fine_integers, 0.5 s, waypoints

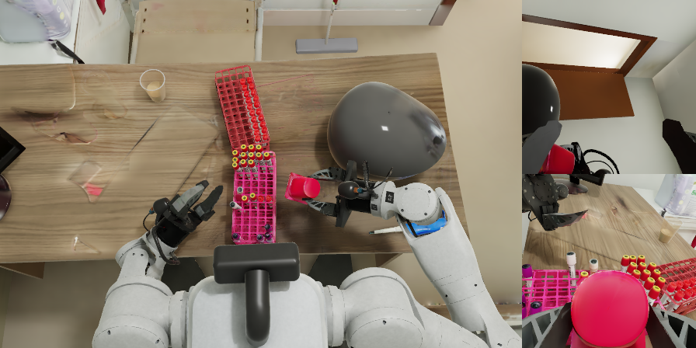R 297 -121 203, 31 85 -44, 95 -25 19, 48. L 303 95 214, 60 -71 37, -14 37 92, 81. Camera -46 -6 1268, 34 -1 -94, -3 -100 0
29740,-12128,20277,-17348,-15068,-12600,4833,30348,9483,21385,10993,4848,5026,8134

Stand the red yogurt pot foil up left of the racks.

34471,-2868,27269,-12493,-11386,-18570,4253,30336,9498,21405,11002,4848,5013,8220
